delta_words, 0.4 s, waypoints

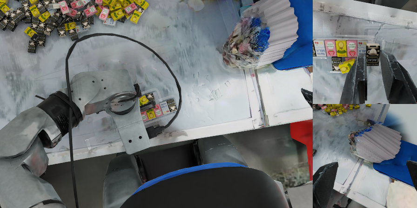R 285 617 140, -47 58 67, 82 0 57, 82. L -56 779 90, 6 98 -18, -94 -1 -34, 14. Camera 834, 0 99 15, 100 0 0

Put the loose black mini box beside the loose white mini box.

R right 0 L left 2 down 9 away 1 tipleft 1 close 1
